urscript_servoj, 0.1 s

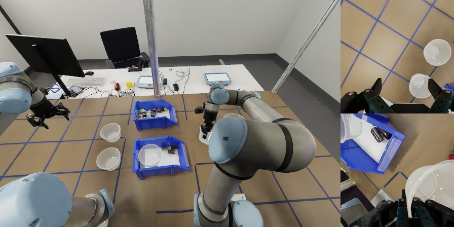R joints 77 -78 100 -79 -85 -58, 413 -307 168, -52 21 -83, 54 -67 -51, 7. L joints -60 -78 -100 -89 90 -1, 425 472 348, 4 2 -100, 52 -85 0, 90. Camera -48 -67 901, 67 -4 -74, -6 -100 0
servoj([1.3409, -1.3631, 1.7521, -1.3850, -1.4856, -1.0099]) # right
rq_move(235) # right
servoj([-1.0408, -1.3595, -1.7428, -1.5556, 1.5734, -0.0124]) # left
rq_move(0) # left

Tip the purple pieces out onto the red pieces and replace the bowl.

servoj([1.3819, -1.4439, 1.9144, -1.5809, -1.5702, -0.6427]) # right
rq_move(236) # right
